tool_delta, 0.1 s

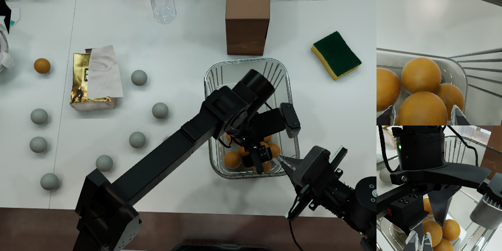R 126 710 113, -69 37 62, 66 -2 75, 6. L 92 787 154, 40 89 -19, 17 -28 -94, 45. Camera 845, -8 96 26, 100 8 0

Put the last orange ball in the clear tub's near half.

R479498500500492503500 L500500500500500500501
